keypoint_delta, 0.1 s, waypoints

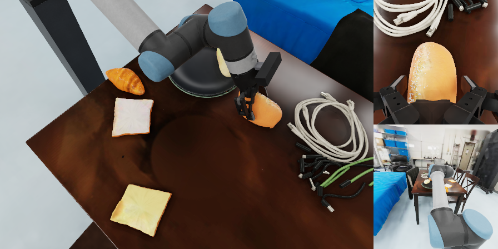R 206 614 369, 43 86 -26, -52 0 -86, 85. Camera 652, 0 89 45, 100 0 0

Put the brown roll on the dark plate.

R505511497468500451530501553
